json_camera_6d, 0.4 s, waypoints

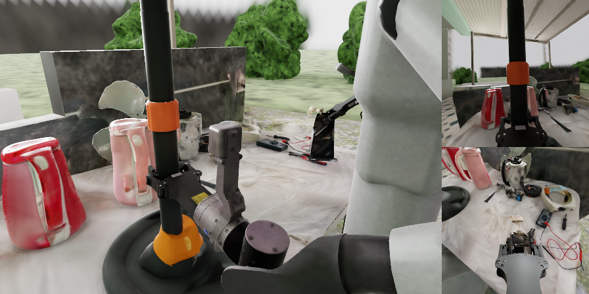R 399 -111 1061, -77 52 37, 21 -34 92, 53. L -108 44 545, -63 -43 65, 77 -23 60, 44. Camera 473, -1 -94 -35
{"right": {"position": [0.399, -0.111, 1.061], "rotation": [-0.600, -0.785, -0.154, 0.207, -0.338, 0.918], "gripper": 0.053}, "left": {"position": [-0.108, 0.044, 0.545], "rotation": [0.108, -0.875, -0.472, 0.767, -0.229, 0.599], "gripper": 0.044}}

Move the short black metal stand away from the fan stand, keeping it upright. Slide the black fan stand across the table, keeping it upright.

{"right": {"position": [0.458, -0.119, 1.081], "rotation": [-0.565, -0.822, -0.072, 0.361, -0.325, 0.874], "gripper": 0.014}, "left": {"position": [-0.083, 0.039, 0.559], "rotation": [0.119, -0.878, -0.464, 0.695, -0.260, 0.671], "gripper": 0.000}}
